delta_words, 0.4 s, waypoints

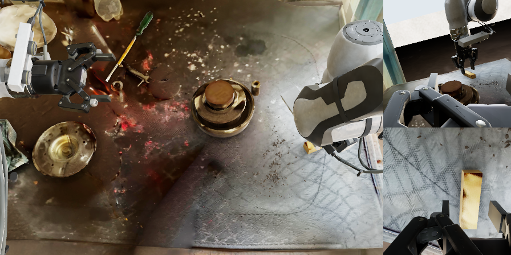R 229 820 437, 1 100 -1, -38 1 93, 56. L -228 634 505, 100 0 -8, -7 25 -97, 89. Camera 852, -8 86 51, 100 10 0

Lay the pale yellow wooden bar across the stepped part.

R left 3 down 14 away 1 tipaway 0 open 1 L right 0 tipaway 0
